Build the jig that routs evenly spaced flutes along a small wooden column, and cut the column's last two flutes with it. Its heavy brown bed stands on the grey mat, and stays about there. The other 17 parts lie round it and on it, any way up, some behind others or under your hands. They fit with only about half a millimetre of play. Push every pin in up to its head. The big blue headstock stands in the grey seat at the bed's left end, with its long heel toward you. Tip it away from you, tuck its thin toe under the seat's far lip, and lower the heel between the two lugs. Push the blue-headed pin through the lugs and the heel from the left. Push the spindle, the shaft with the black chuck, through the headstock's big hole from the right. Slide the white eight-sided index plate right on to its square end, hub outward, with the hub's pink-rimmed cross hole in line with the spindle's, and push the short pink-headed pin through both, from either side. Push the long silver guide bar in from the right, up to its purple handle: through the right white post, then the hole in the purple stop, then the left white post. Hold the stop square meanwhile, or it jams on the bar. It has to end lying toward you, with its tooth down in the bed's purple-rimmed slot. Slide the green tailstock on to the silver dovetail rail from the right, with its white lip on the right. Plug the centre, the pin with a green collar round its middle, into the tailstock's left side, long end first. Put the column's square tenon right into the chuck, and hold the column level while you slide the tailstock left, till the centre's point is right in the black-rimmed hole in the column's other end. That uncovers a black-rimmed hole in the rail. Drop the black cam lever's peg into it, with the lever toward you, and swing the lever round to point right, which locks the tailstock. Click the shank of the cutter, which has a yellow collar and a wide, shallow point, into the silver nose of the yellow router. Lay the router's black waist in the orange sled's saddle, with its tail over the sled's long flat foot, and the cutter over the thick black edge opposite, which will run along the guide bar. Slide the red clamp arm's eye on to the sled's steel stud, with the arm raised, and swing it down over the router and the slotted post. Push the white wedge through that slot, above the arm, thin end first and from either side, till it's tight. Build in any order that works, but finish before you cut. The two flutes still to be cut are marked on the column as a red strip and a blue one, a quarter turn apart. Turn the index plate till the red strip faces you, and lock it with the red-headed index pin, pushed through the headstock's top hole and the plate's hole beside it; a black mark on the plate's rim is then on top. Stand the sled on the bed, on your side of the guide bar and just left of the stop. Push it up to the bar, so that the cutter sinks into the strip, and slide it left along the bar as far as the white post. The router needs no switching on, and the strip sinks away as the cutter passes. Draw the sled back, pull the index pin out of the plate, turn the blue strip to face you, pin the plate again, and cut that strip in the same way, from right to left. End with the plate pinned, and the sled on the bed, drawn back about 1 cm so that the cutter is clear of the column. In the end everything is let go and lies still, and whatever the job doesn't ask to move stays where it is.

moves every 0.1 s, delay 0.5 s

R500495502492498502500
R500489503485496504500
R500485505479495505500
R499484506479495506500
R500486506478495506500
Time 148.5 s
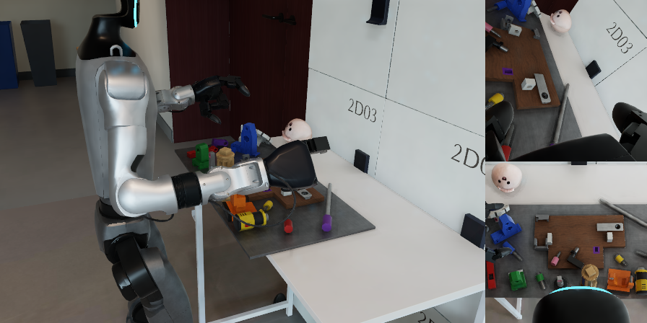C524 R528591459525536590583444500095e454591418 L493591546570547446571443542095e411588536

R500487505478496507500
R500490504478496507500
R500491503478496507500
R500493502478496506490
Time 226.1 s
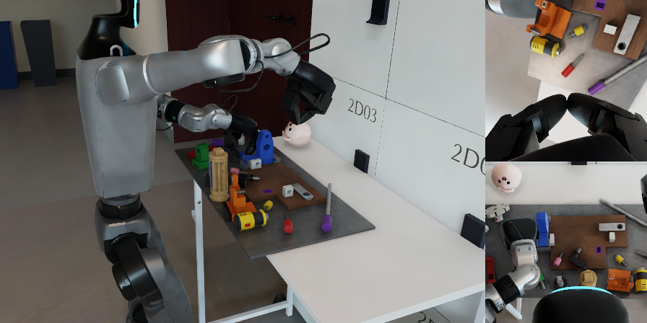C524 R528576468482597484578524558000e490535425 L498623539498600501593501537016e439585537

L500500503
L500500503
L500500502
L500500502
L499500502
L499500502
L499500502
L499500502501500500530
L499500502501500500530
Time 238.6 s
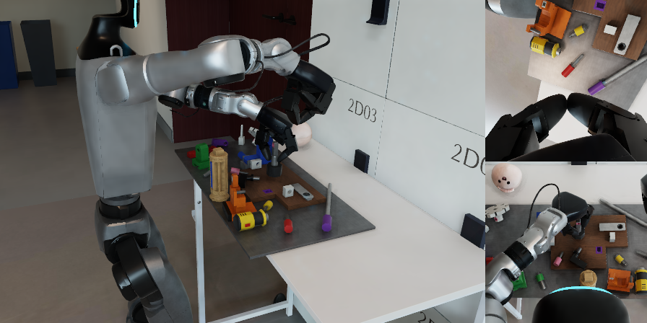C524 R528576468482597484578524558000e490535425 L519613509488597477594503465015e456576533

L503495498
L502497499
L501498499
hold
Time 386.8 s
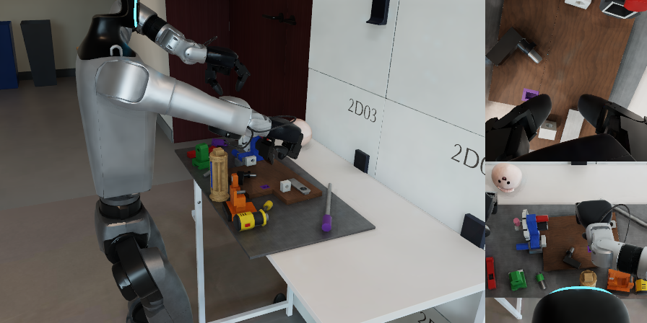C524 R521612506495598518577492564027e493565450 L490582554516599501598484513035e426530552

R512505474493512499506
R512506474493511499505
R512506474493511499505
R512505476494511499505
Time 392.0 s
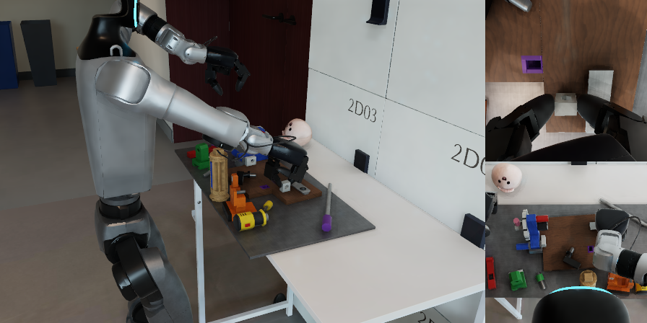C524 R526622493498600507590499545020e491571450 L490582554516599501598484513036e426530552

R505501485498506500490
R506501483497507500490
R507501481497508500490
R507501482497507500490
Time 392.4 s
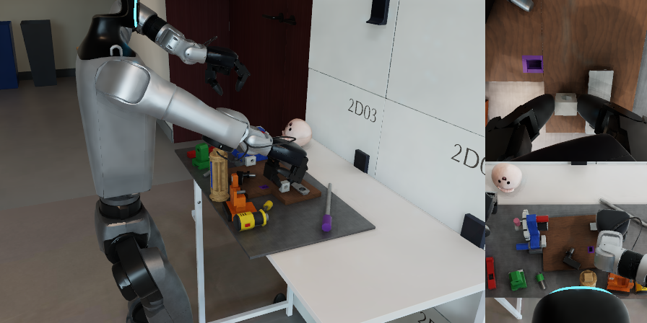C524 R525622493497600509590499545020e491571449 L490582554516599501598484513036e426530552

R507501483497506499490
R508501484496506499490
R508501484496506499490
R508501485496506499490
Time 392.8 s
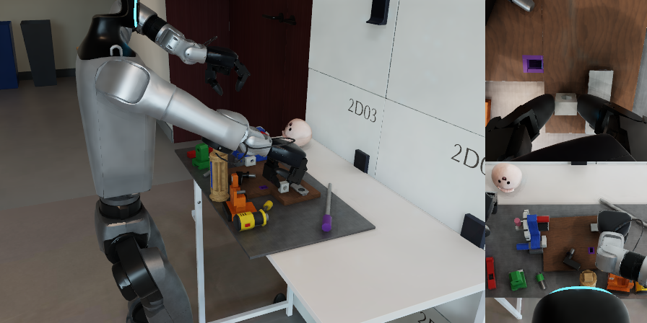C524 R525622492497599510590499544020e491571448 L490582554516599501598484513036e426530552

R508501485496506499490
R507501485496505499490
R507501486497505499490
R507501486497505499490
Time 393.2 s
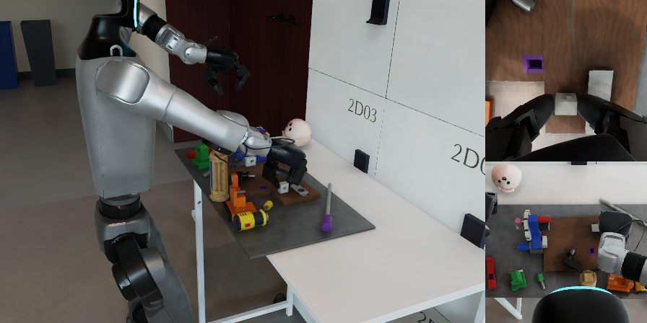C524 R524622492496599510590499543020e491572447 L490582554516599501598484513036e426530552

R507501486497505499490
R507501486497505499490
R507501486497505498490
R507501487496505498490
R507501487496505498490
R507501487496504499490
R507501487497504499490
R507501487497504499490
R507501487497504499490
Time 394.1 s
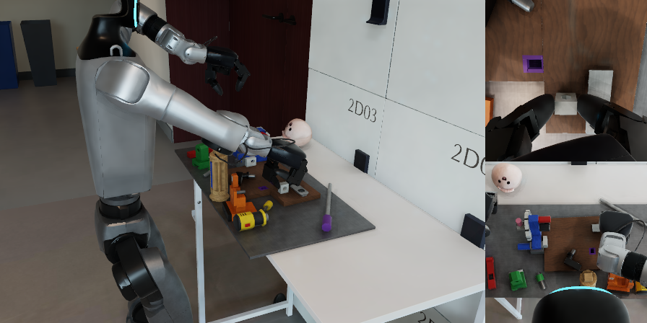C524 R524622491496599511591499542020e491571447 L490582554516599501598484513036e426530552

R507501487497504499490
R508500485497504498490
R509500483497504498490
R510500482497504498490
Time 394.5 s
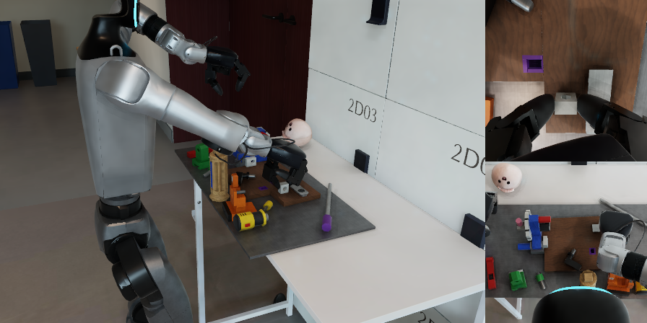C524 R524622491496599510591499542020e491571447 L490582554516599501598484513036e426530552

R511500483497504498490
R510500485497504498490
R509500486497504498490
R509500486496504498490
R509500487496504498490
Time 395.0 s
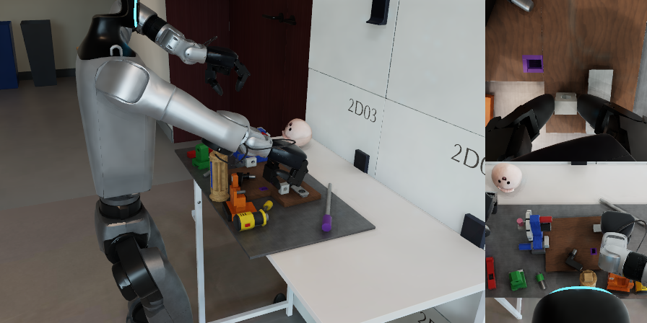C524 R525622490496599510591500542020e491571446 L490582554516599501598484513036e426530552

R508500486496504498490
R508500487497505498490
R508500487497504498490
R508500487497504498490
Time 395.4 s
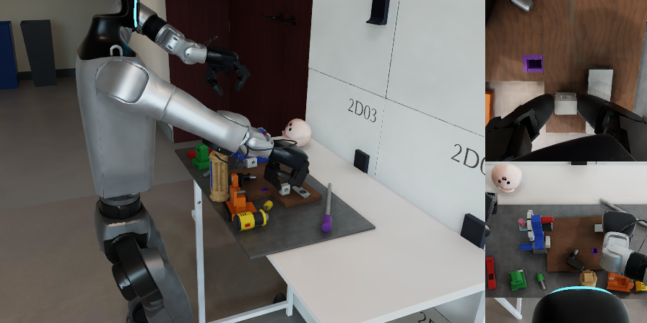C524 R525622489495599510591500542020e491571445 L490582554516599501598484513036e426530552

R508500487497504498490
R508500487497505498490
R508500487497505498490
R508500487497504498490
R508500487497504498490
R509500486497504498490
R511499484497504498490
R512499482497504498490
R513499481497505498490
R511499483497505497490
R510499486497505497490
R510499486497504497490
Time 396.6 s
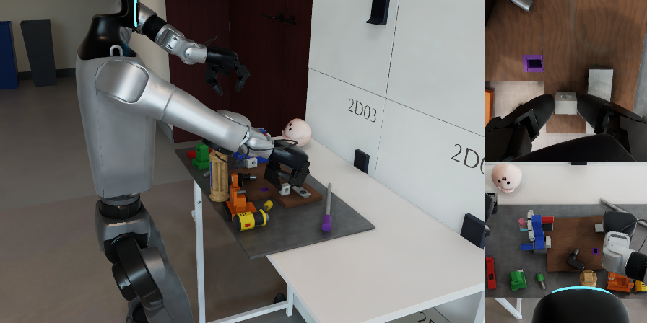C524 R525622489495599510591500542020e491571445 L490582554516599501598484513036e426530552

R510499486497505497490
R510499487497505497490
R509499487497505497490
R509499487497504497490
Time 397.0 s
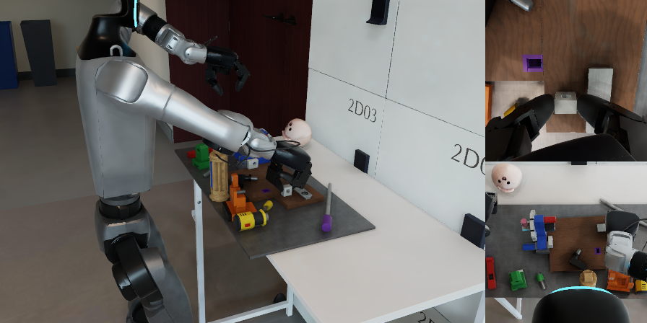C524 R526622488495599510591501542020e492570444 L490582554516599501598484513036e426530552

R509499487497504498490
R509499487497504498490
R509499487497504497490
R509499487497504497490
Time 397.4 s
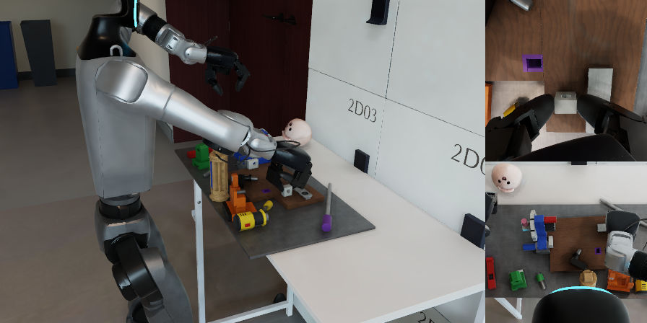C524 R526622487495599510591501542020e492570444 L490582554516599501598484513036e426530552

R509499488497504497490
R509499488497504497490
R509499487497504497490
R508499489497504498490
R507499490497504498490
R507499490497504498490
R507499490498504498490
R507499491498503498490
R506499493498503498490
R505499494498502499490
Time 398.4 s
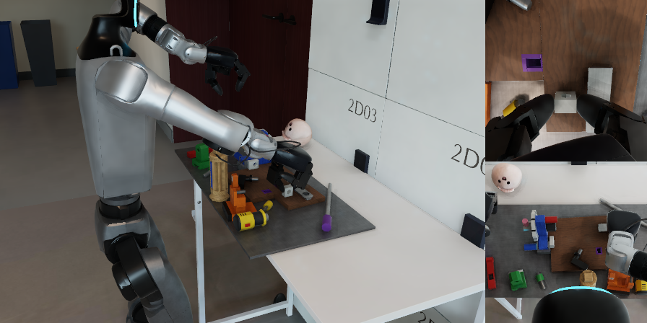C524 R527622487495599510591500542020e492570444 L490582554516599501598484513036e426530552

R505499494498502499490
R504499494
R504499495
R504499495
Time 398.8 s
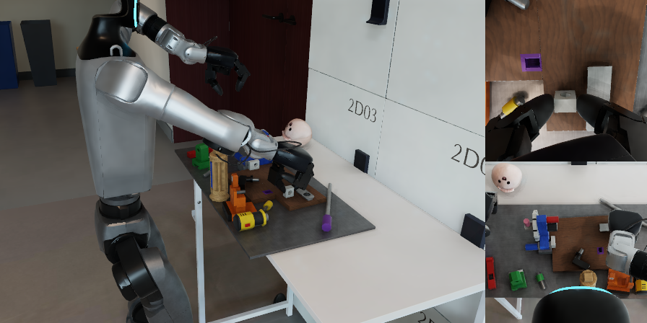C524 R527622486496600509591500540020e492570444 L490582554516599501598484513036e426530552

R504499495
R504499495
R504499495
R504499495
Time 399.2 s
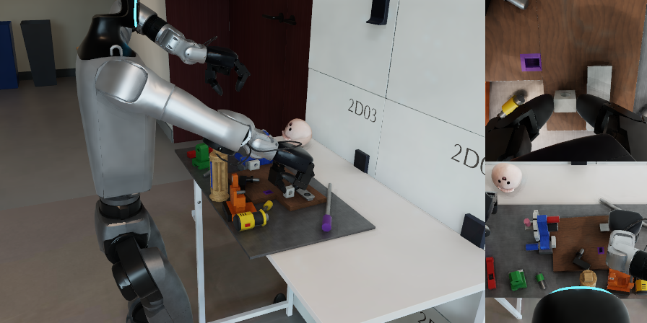C524 R528622485496600508592501540020e492570444 L490582554516599501598484513036e426530552

R504499495
R504499495
R504499495
R503499496
R503499498
R502499499
R502498500
R502498500
R502498500
R502499500
R502499500
R502498500
R501499500
hold
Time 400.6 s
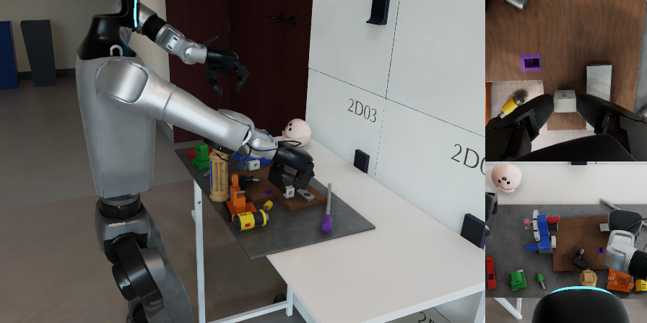C524 R528622485496600507592501539020e492570444 L490582554516599501598484513036e426530552

hold
hold
hold
hold
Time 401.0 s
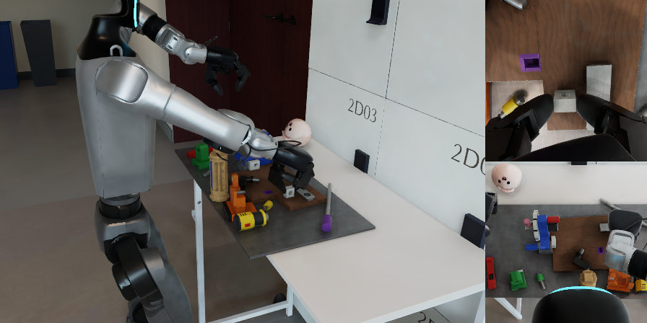C524 R528622485496600507592501538020e492570444 L490582554516599501598484513036e426530552

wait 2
R501499501501500499523
R501499501501500499523
R500499501501500500520
R493502510503497503513
R492502511503496503509
R494502508502497502508
R496502504501498501507
R498501502500499501506
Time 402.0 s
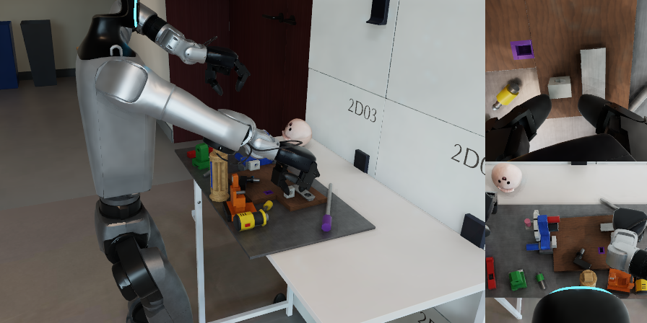C524 R530621482501600504594498535029e492570444 L490582554516599501598484513036e426530552

R499501501500500500506
R500488499500500500505
R501474497500500500505
R500458491498497502505
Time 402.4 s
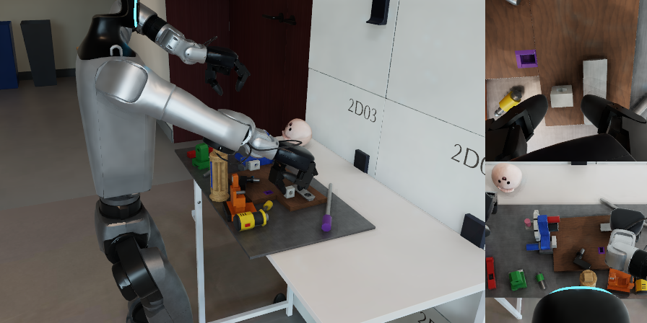C524 R529621485498600507593499537033e492570444 L490582554516599501598484513036e426530552

R497452485495494506505
R495448478492491508505
R492450475490489511505
R491451474490488511505
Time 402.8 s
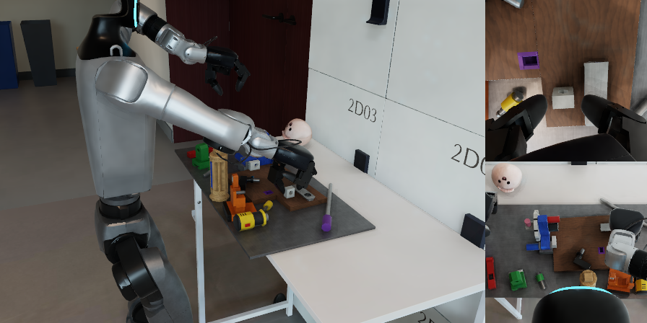C524 R529618484499600507592498538033e493566443 L490582554516599501598484513036e426530552

R491452474490488512505
R492455475490489511505
R495455476490489510505
R497474484493493507505
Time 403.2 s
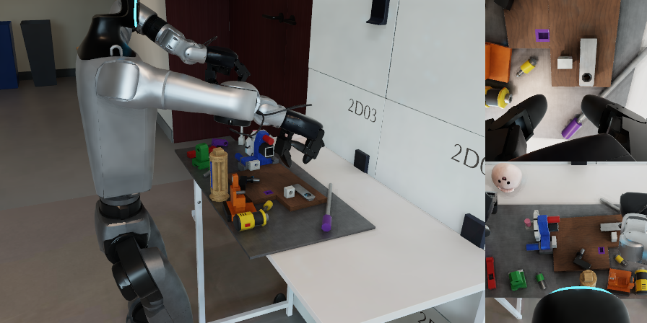C524 R531600479496600502590503544033e495553437 L490582554516599501598484513036e426530552

R499490491496497504505
R500501497499500502505
R502499498500501500505
R502499499501501500505
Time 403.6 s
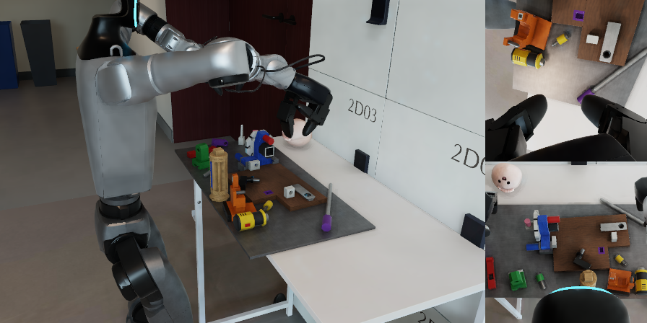C524 R528578470484598488580520556033e491535428 L490582554516599501598484513036e426530552

R503499499501501500505
R502499499501501500505
R501499500500501500505
R500500500500500500505
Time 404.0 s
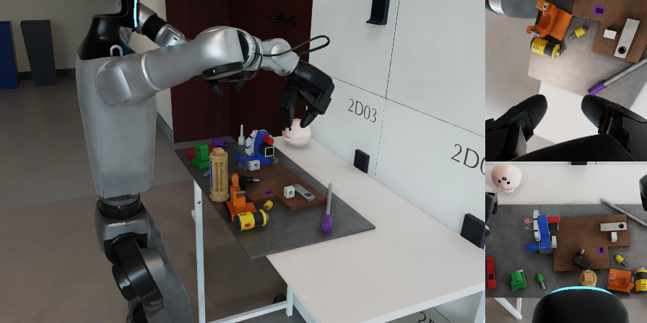C524 R527576468481597484577524558033e489531426 L490582554516599501598484513036e426530552

R500500500500500500505
R500500500500500500505
R500500501500500500505
R500500500500500500505
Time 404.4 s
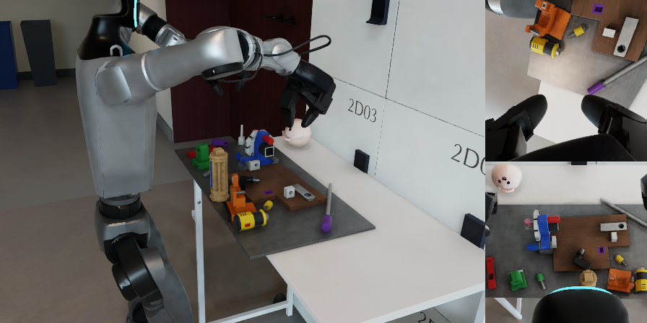C524 R528576468481597485578524558033e489531426 L490582554516599501598484513036e426530552

R500500500500500500505 L497514507496497503511
R500500500500500500505 L495527514493493506511
R500500500500500500505 L494532517491492507510
R500500500500500500505 L495531518491491507511
R500500500500500500505 L495532519490491507510
R500500500500500500505 L495531519491491506509
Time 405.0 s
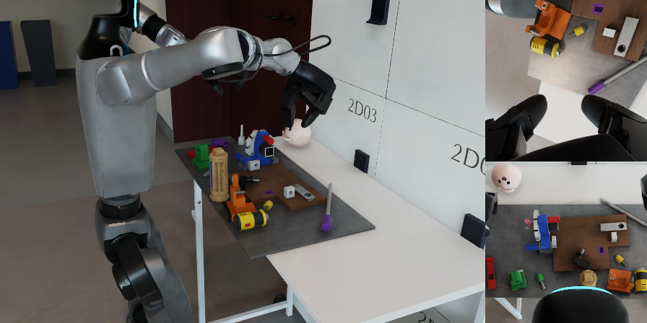C524 R528576468481597485578524558033e489531426 L490582554516599501598484513036e426530552

R500500500500500500505 L495530520490491506511
R500500500500500500505 L495531520490490506510
R500500500500500500505 L497528519491491506508
R500500500500500500505 L497521521490490506511
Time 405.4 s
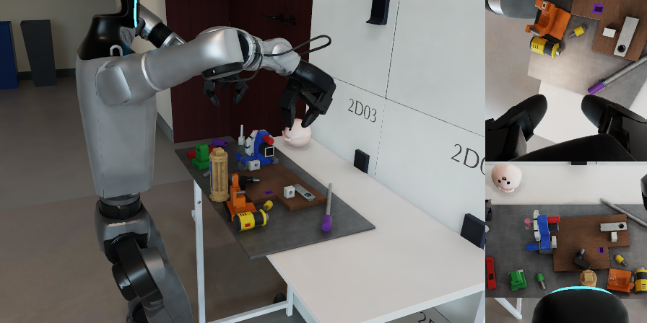C524 R528576468481597485578524558033e489531426 L487593559506600492597496523043e430533553

R500500500500500500505 L496515522490490506510
R500500500500500500505 L496509519492491505509
R500500500500500500505 L498509513495494503507
R500500500500500500505 L499510508497496501506
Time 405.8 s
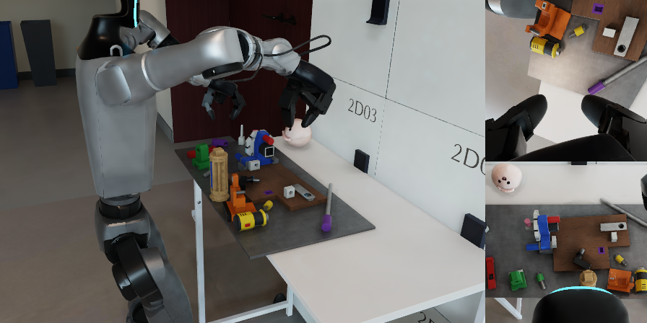C524 R528576468481597485578524558033e489531426 L485606565498598482595508532048e435539553

R500500500500500500505 L499512506498497500506
R500500500500500500505 L499509506499497500505
R500500500500500500505 L500507506499498500505
R500500500500500500505 L499506505499498500505
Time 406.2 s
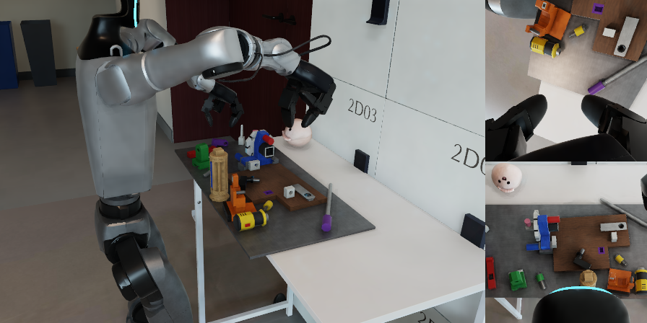C524 R528576468481597485578524558033e489531426 L483612571492596472590519539053e438544553

R500500500500500500505 L499506505499498500505
R500500500500500500505 L498506505500497500505
R500500500500500500505 L499505505500498500505
R500500500500500500505 L499502505
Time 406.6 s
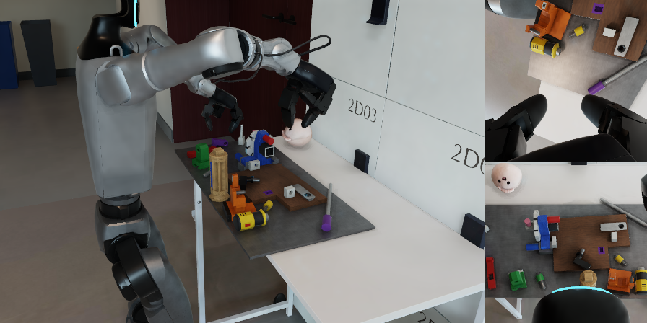C524 R528576468481597485578524558033e489531426 L483617572491595469589522540054e440548553

R500500500500500500505 L499499505
R500500500500500500505 L498498504
R500500500500500500505 L498499504
R500500500500500500505 L498499503
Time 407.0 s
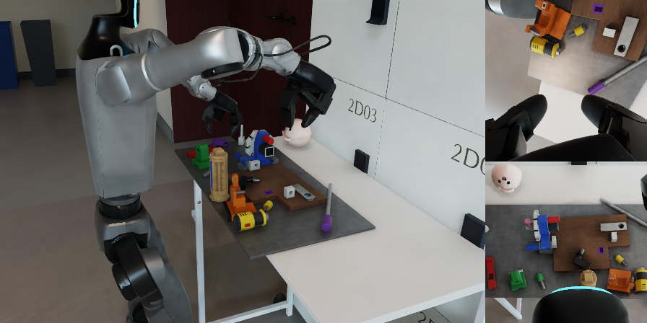C524 R528576468481597485578524558033e489531426 L483620572491594468589523540055e441550553

R500500500500500500505 L498499503
R500499500500500500505 L499500502
R500499500500500500505
R500500500500500500505
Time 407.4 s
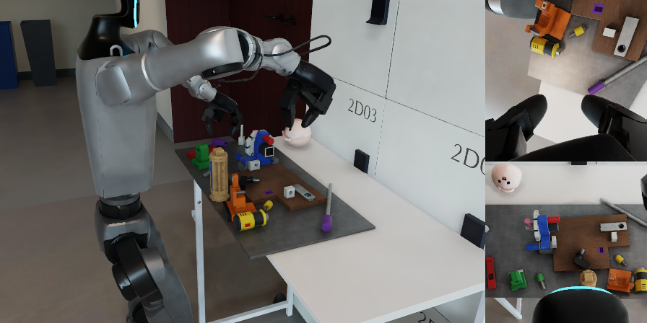C524 R528576468481597485578524558033e489531426 L483620572491594468589522540055e441551553

R500500501500500500505
R500500500500500500505
R500500500500500500505 L500505498
R500500500500500500505 L499510497500499500500
